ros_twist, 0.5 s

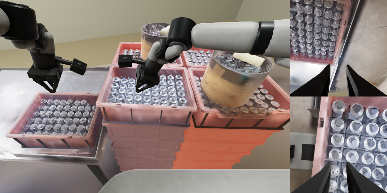R 467 88 1069, -1 45 -89, 100 7 3, 22. L 423 371 1110, -5 21 -98, -98 -18 1, 23. Base. Camera 65 62 1432, 70 0 -71, 0 -100 0

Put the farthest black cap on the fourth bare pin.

right_twist: {linear: {x: -0.007, y: -0.001, z: -0.001}, angular: {x: 0.00, y: 0.03, z: 0.00}}
right_gripper: {position: 0.022}
left_twist: {linear: {x: 0.000, y: 0.000, z: 0.000}, angular: {x: 0.00, y: 0.00, z: 0.00}}
left_gripper: {position: 0.023}
cmd_vel: {linear: {x: 0.000, y: 0.000}, angular: {z: 0.000}}
